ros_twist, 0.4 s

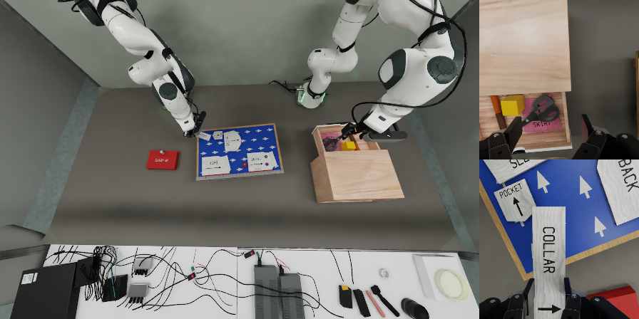R 369 -265 228, -5 -2 -100, 95 -31 -4, 37. L 502 505 396, 0 0 -100, 0 -100 0, 72. Camera 833 38 1054, -33 -4 -94, 0 100 -4

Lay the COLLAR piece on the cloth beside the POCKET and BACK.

right_twist: {linear: {x: 0.049, y: 0.047, z: -0.004}, angular: {x: 0.09, y: 0.03, z: 1.25}}
right_gripper: {position: 0.000}
left_twist: {linear: {x: 0.000, y: 0.000, z: 0.000}, angular: {x: 0.00, y: 0.00, z: 0.00}}
left_gripper: {position: 0.072}
